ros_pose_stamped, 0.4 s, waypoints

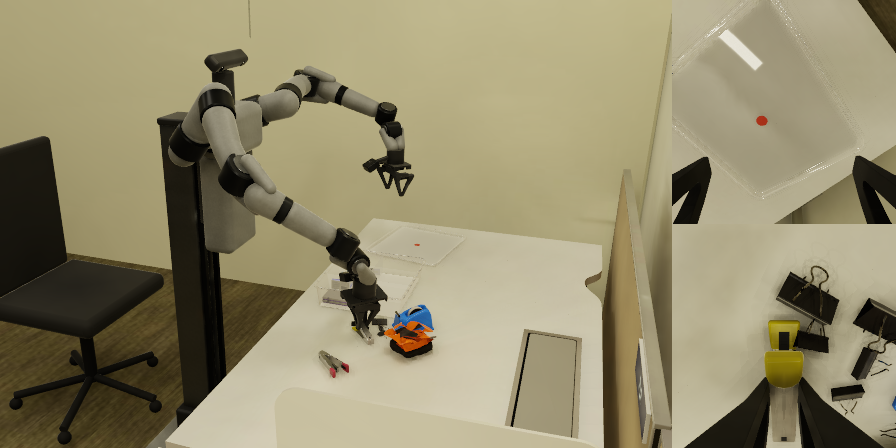R 462 -202 31, -8 10 -99, 72 70 1, 17. L 362 413 196, 0 0 -100, -71 70 0, 89. Camera 943 -1638 850, -34 88 -34, 93 36 0
right_pose: {position: {x: 0.4621, y: -0.2016, z: 0.0311}, orientation: {x: -0.389, y: -0.919, z: -0.028, w: 0.056}}
right_gripper: {position: 0.0173}
left_pose: {position: {x: 0.3618, y: 0.4131, z: 0.1960}, orientation: {x: -0.388, y: 0.922, z: -0.001, w: 0.002}}
left_gripper: {position: 0.0893}

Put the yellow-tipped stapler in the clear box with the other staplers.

right_pose: {position: {x: 0.4637, y: -0.2004, z: 0.1163}, orientation: {x: -0.389, y: -0.919, z: -0.028, w: 0.055}}
right_gripper: {position: 0.0076}
left_pose: {position: {x: 0.3618, y: 0.4132, z: 0.1960}, orientation: {x: -0.387, y: 0.922, z: -0.001, w: 0.002}}
